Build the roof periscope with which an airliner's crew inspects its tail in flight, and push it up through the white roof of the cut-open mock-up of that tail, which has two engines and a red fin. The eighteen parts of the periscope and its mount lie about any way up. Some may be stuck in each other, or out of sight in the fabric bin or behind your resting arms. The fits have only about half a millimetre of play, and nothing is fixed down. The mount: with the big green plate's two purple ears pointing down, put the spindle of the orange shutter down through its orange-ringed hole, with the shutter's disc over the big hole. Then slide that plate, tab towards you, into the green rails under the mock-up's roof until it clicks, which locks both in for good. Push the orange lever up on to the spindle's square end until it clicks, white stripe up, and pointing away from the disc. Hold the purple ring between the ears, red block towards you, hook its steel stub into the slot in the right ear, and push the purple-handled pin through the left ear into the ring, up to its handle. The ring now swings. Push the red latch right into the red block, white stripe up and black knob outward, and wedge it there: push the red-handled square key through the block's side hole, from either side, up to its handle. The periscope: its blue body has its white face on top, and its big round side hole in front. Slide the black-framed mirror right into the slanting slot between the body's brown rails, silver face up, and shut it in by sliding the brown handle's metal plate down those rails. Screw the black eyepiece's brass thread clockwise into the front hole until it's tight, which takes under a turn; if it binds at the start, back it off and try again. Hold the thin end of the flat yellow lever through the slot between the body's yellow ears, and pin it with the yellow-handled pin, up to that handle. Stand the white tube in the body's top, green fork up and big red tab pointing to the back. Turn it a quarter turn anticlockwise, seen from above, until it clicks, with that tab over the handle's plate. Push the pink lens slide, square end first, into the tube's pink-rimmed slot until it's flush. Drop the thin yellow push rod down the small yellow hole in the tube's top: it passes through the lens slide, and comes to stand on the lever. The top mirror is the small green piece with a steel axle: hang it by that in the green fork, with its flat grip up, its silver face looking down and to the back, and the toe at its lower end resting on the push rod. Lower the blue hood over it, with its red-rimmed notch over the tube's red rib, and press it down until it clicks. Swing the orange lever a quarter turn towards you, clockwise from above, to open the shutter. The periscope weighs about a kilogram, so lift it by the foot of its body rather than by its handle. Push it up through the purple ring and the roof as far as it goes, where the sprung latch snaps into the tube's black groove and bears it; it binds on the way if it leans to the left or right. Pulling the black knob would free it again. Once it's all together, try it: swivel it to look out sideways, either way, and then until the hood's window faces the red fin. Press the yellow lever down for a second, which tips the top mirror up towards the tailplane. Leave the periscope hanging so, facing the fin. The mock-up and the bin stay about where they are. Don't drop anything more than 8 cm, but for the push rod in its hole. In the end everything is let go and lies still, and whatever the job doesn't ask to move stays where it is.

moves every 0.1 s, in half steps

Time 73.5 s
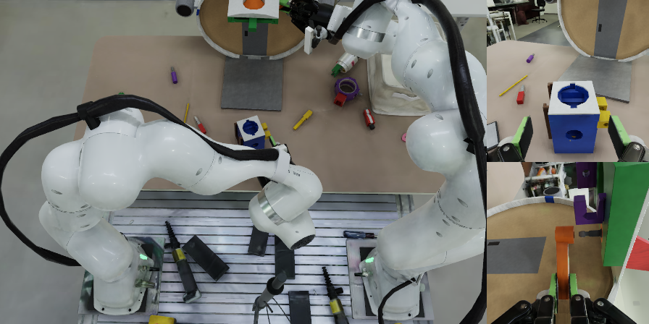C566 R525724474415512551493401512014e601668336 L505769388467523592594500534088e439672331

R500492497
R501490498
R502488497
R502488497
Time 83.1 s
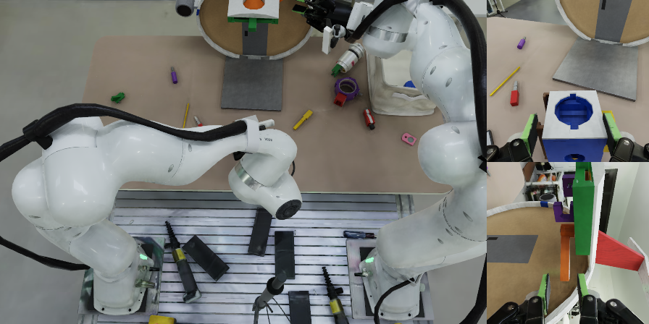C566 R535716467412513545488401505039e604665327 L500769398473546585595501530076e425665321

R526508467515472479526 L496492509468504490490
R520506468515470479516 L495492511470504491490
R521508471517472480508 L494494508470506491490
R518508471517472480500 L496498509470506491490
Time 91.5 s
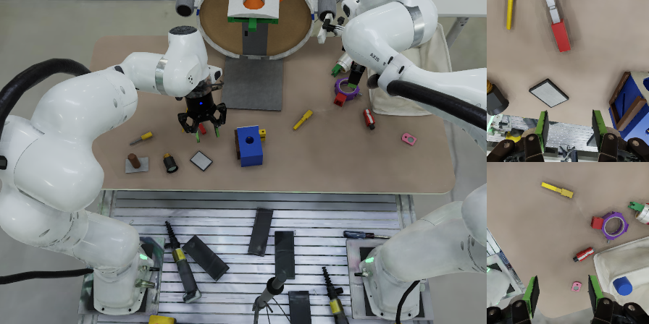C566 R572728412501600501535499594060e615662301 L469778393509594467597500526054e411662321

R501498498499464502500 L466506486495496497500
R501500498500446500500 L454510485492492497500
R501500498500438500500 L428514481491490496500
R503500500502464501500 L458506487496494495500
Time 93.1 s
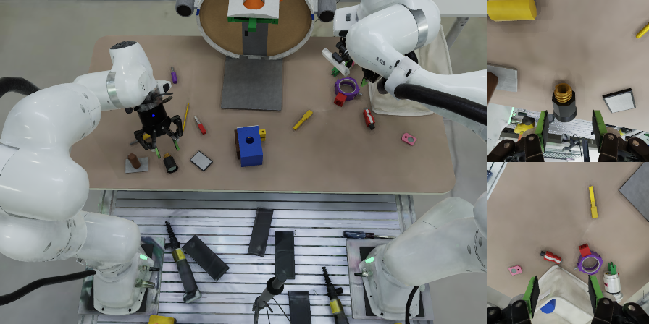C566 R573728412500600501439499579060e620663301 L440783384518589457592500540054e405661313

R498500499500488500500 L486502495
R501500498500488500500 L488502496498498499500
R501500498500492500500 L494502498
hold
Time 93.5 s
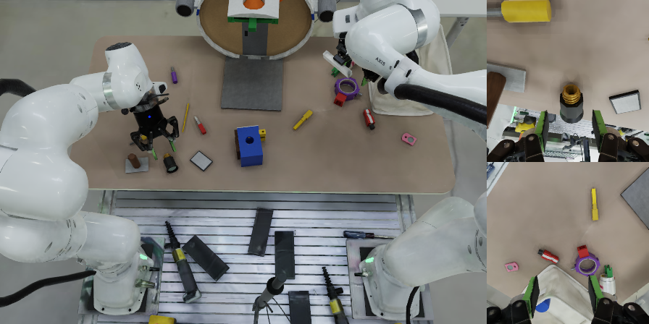C566 R572728412500600501434499575060e620663302 L438784383519588457591500541054e405661312

hold
hold
hold
L505514496
L507524490
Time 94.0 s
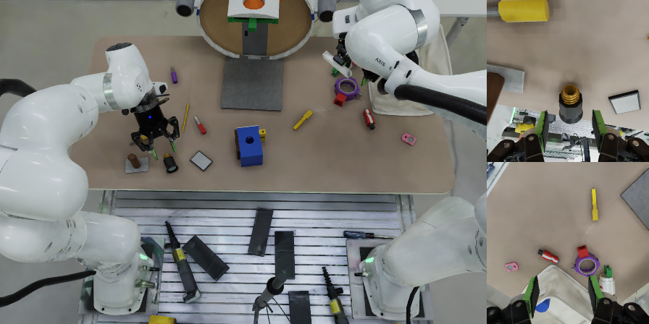C566 R572728412500600501434499575060e620663301 L438785383519588457591500541054e405661312

L506532487
L505518493
L502512497
L503512495
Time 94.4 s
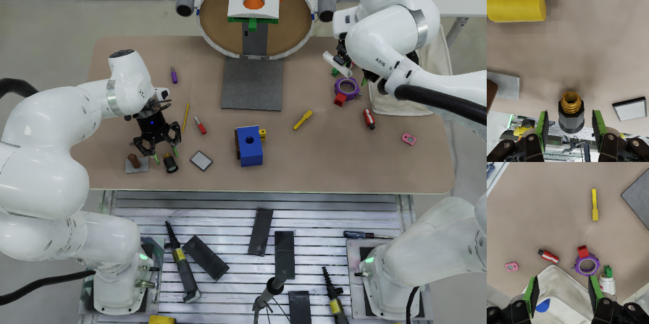C566 R572728412500600501433499575060e620663301 L439788381519588457591500541054e405661313

L505516493
L505512496
L504512498
L503514495
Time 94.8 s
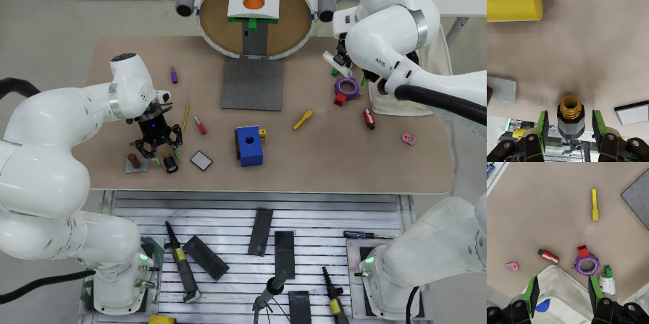C566 R572728412500600501433499575060e620663301 L439791380519588457591500541054e405661314

L505516493
L502508497
hold
hold
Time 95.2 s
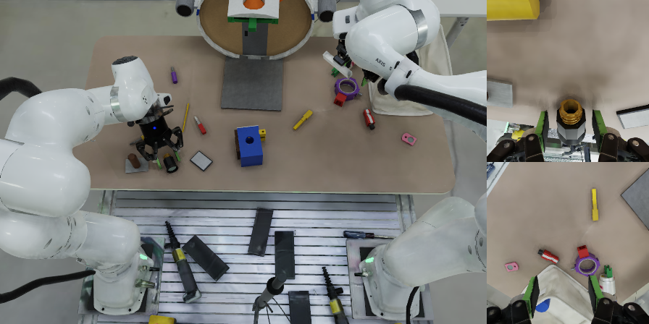C566 R572728412500600501433499575060e620663301 L440792379519588457591500541054e405661314

hold
L502500501498500499460
L502500501498498499460
L500500500498500499460
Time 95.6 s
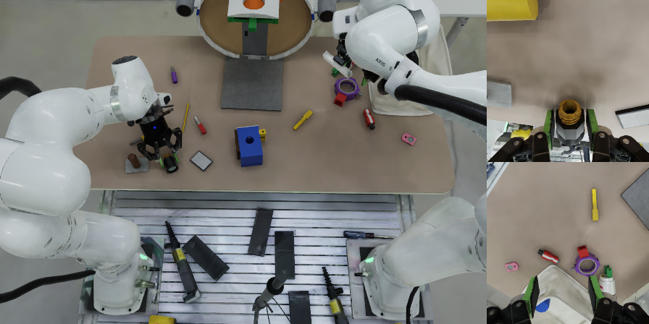C566 R572728412500600501433499575060e620663301 L440792379520588457591500541040e405661315

L497500500500500500460
L500500500499500502468
L500500500499500502468
L500500500500500500468
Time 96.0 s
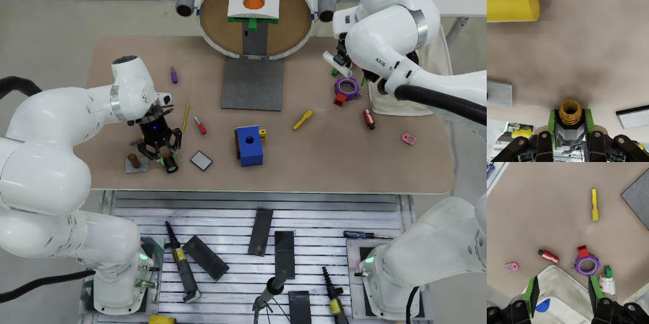C566 R572728412500600501433499575060e620663301 L440792380520588456591500541033e405661315

hold
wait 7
L502472501
L503442500498498499490
L518424506492492494490
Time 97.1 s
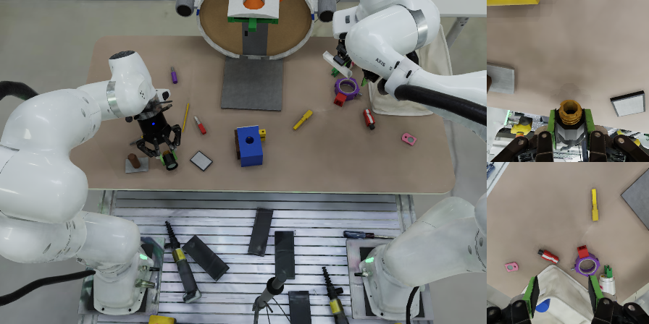C566 R572728412500600501433499575060e620663301 L441785380522587456590499543033e405661312

L532432510484488491490
L529464511486492492490
L534466514483490490490
L545456512480484486490
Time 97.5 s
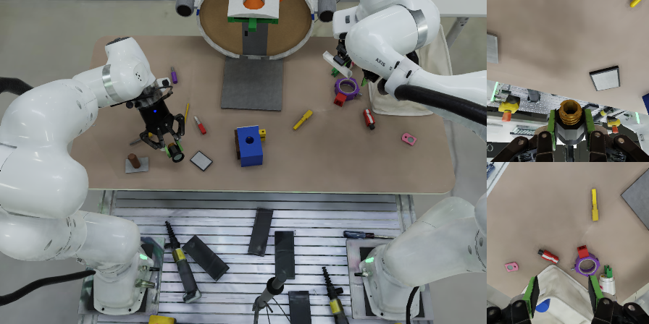C566 R572728412500600501433499575060e620663301 L448776381532580449586498551033e405661314

L538460515482488487490
L538464515481488489490
L547460514479484485490
L538462515482488487490
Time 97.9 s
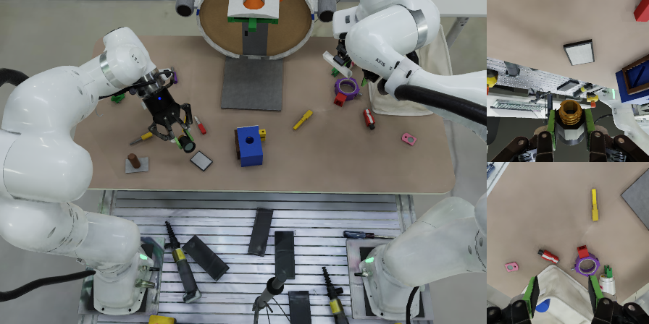C566 R572728412500600501433499575060e620663301 L457768384545569443580497560033e405662321

R472494495503492502500 L532468513485492490490
R442490488505484506500 L535468510484492488490
R424488483508480506500 L540464513482490487490
R454494489507486505500 L526474511489494492490
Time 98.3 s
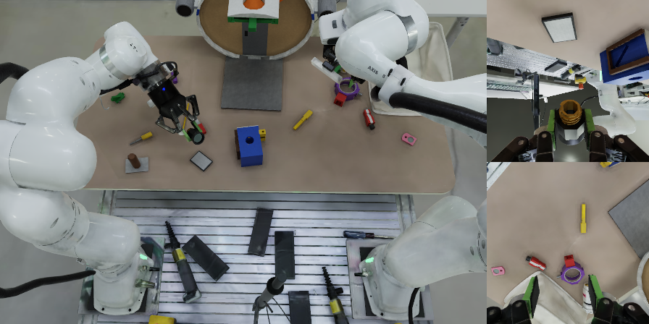C566 R563726410497600505426495568060e620663301 L463762386553559440576497565033e406662325

R455492490507488505500 L527474510487494491490
R445490488507484507500 L535468510484492488490
R424488483508480506500 L540464516482490484490
R451494490505486503500 L527476514489494492490
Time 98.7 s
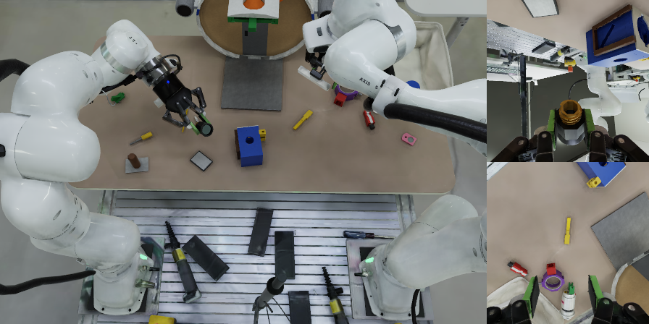C566 R550724407492599510419488557060e621663300 L470755389562548438572497570033e407663330

R454492492505486503500 L526474509487494491490
R443490491507482505500 L535466510484494488490
R424488485508480506500 L541464515482492484490
R449492493505488503500 L528478513488496489490
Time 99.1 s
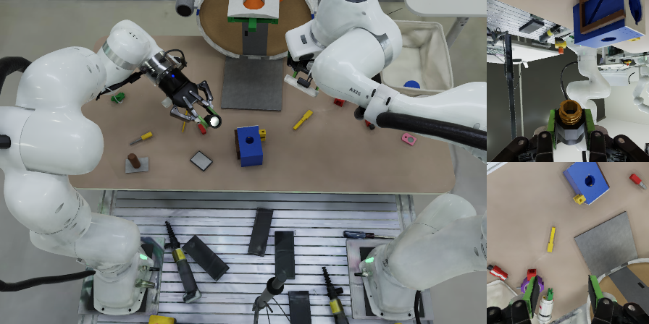C566 R538722404487598513413482546060e620663301 L477749391569535437568498573033e407665334

R452492495505488506500 L527474510488496489490
R441488490507484507500 L533466512485494487490
R424488483508480506500 L543462516482492484490
R451494490505486503500 L529476511487496491490
